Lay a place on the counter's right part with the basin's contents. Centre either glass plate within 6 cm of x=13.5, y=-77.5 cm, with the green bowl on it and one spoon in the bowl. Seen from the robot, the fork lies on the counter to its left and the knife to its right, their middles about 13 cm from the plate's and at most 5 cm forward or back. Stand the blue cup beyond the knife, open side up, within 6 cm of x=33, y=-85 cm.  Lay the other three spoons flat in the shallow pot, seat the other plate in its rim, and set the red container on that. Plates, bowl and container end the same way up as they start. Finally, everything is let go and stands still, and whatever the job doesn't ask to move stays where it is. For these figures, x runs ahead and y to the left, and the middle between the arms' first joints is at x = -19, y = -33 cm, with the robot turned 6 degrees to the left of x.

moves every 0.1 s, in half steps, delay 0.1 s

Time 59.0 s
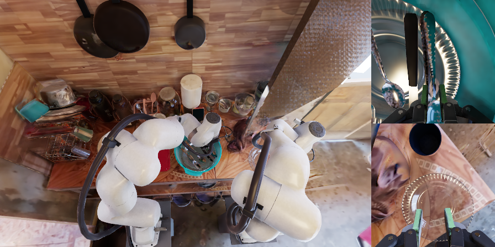C560 R631756360504597522580510440036e555641270 L530779367500600500579500562020e454646306

R492470452482532497493
R493472456483528495495
R496472463485526495500
R499474469487520494500
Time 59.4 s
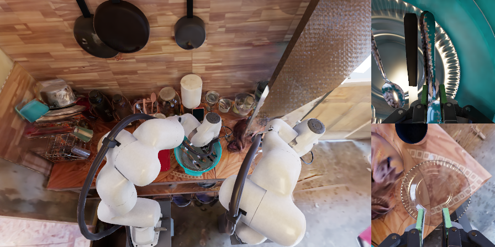C560 R628753355504599515571507430029e548644267 L530779367500600500579500562020e454646306

R502474474489518494500
R502476476489518494500
R502476476487518496500
R502476476487518496500
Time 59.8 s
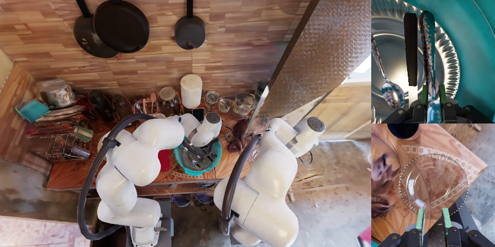C560 R627751352504599511565506424029e544645266 L530779367500600500579500562020e454646306

R505478481489514494500
R509482485491510492500
R508486487493506493500
R508488489493506493500
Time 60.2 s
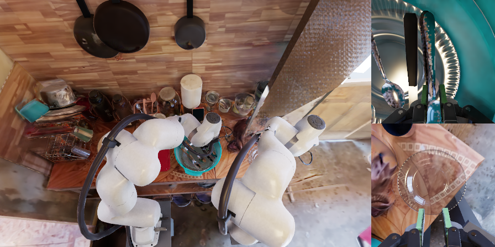C560 R626750351503600508562504422029e542646266 L530779367500600500579500562020e454646306

R510488489493506493500
R510488489495506493500
R507488493495504493500
R505492495497502495500
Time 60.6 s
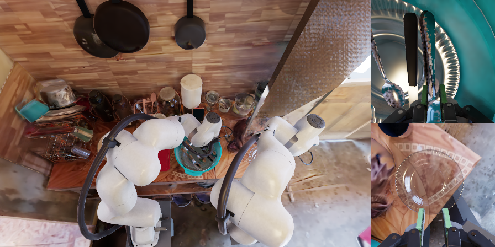C560 R627749350505600506561502420029e542646267 L530779367500600500579500562020e454646306

R502496498
hold
hold
hold
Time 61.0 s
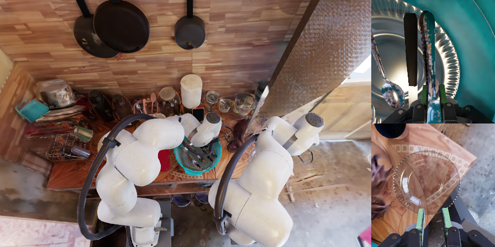C560 R627748349507600505560500420029e540647266 L530779367500600500579500562020e454646306

hold
L498500500500502502480
L498500500500502502480
L500500500500502500483
L500500500502502500489
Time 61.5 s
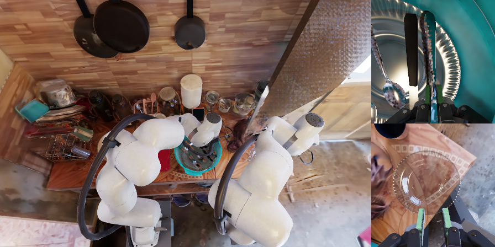C560 R627748349507600505560500420029e540647266 L530779367500600499579501562011e454646306

L500500500502500500489
L500500500500500500489
hold
hold
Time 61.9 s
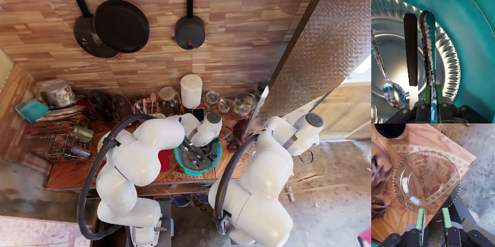C560 R627748349507600505560500420029e540647266 L530779367500600500579501561011e454646306

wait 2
L498482500
L496462499
L489438494
L480420485
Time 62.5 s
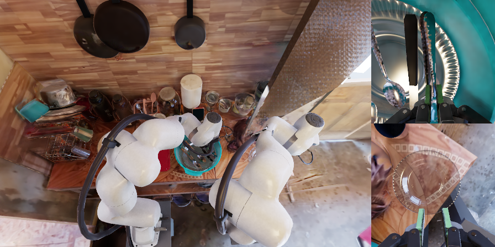C560 R627749349507600505560500420029e541647267 L530777367500600500579501562011e454645304

L462404472
L446398459
L438412455
L438428457
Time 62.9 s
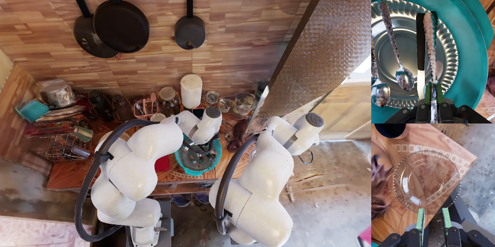C560 R627748349507600505560500420029e541647267 L527765365500600498578501562011e453641294

L451456468
L465478478
L476494486
L485502491
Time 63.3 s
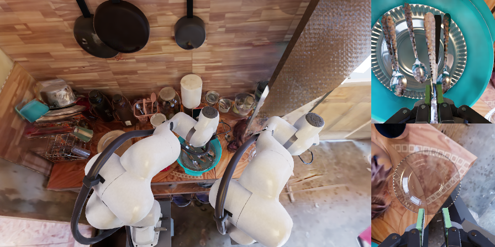C560 R627748349507600505560500420029e541647267 L522757361499600500578501562011e452638281

L489504494
L490502496
L496500497
hold
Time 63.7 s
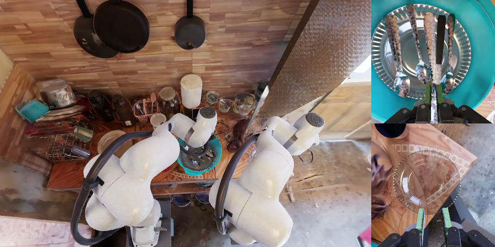C560 R627748349507600505560500420029e541647267 L520758360499600499579501562011e451638280

L502496498
hold
hold
hold
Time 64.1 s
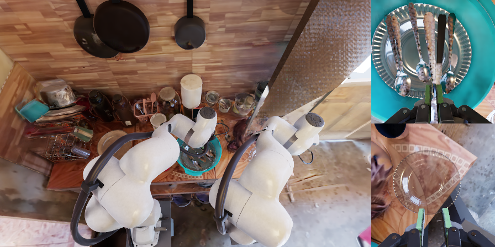C560 R627748349507600505560500420029e541647267 L521757360500600499579501562011e451638279

hold
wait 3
L473500504
L442496505
L442494505
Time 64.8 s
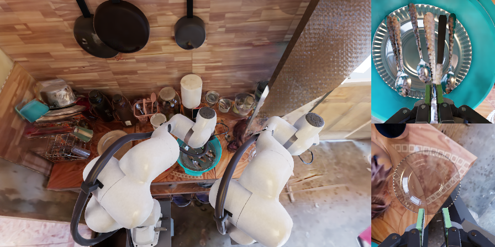C560 R627748349507600505560500420029e541647267 L519757360500600499579501561011e451638278

L426490506
L416488505
L404490503
L419490501
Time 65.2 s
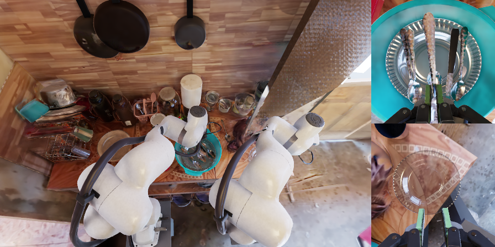C560 R627748349507600505560500420029e541647267 L509757362500600499579501562011e450638273

L417494501
L415496500
L407498501
L423498502
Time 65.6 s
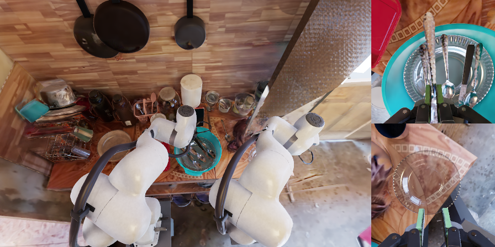C560 R627748349507600505560500420029e541647267 L497757363500600499579500562011e449638267

L421502501
L420506503
L410510506
L426508504
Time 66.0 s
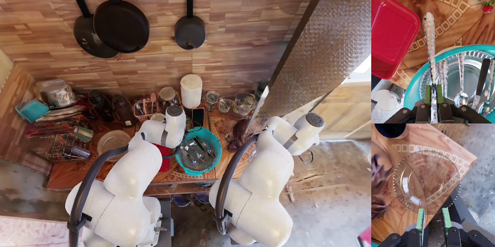C560 R627748349507600505560500420029e541647267 L484758363499600499579501562011e448638264

L424510506
L422510507
L413512510
L428510508
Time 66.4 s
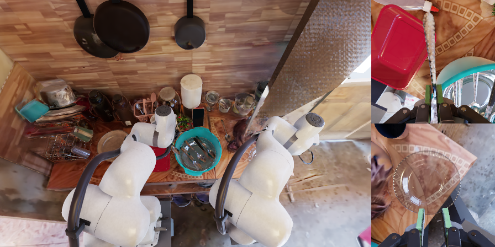C560 R627748349507600505560500420029e541647267 L473759364500600499578501562011e447638263

L423510510
L419512511
L407512511
L419510509
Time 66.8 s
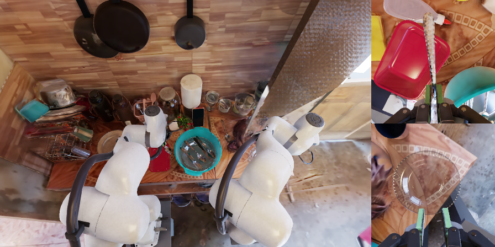C560 R627748349507600505560500420029e541647267 L462761366501600499578500562011e447638263

L417512509
L415514510
L405516513
L421516511
